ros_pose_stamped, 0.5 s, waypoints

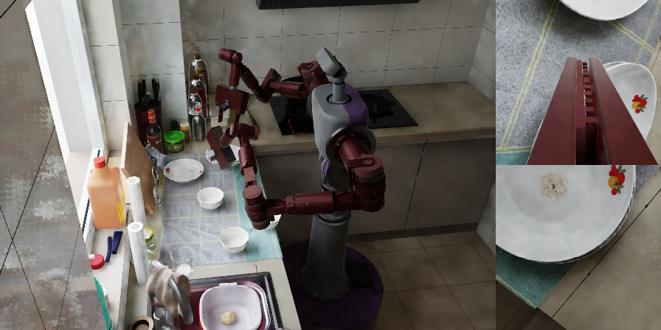R 391 -406 170, 18 21 -96, 65 -76 -5, 92. L 472 -215 102, 27 -54 -80, 36 -71 61, 0. Camera 511 1558 1278, -9 -82 -56, -99 11 0
right_pose: {position: {x: 0.3913, y: -0.4063, z: 0.1698}, orientation: {x: -0.930, y: -0.341, z: -0.121, w: 0.071}}
right_gripper: {position: 0.0920}
left_pose: {position: {x: 0.4716, y: -0.2155, z: 0.1019}, orientation: {x: 0.922, y: 0.218, z: 0.075, w: 0.311}}
left_gripper: {position: 0.0000}

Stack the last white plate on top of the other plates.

right_pose: {position: {x: 0.3912, y: -0.4062, z: 0.1699}, orientation: {x: -0.930, y: -0.341, z: -0.121, w: 0.071}}
left_pose: {position: {x: 0.5117, y: -0.1593, z: 0.1097}, orientation: {x: 0.880, y: 0.357, z: 0.119, w: 0.291}}
left_gripper: {position: 0.0220}
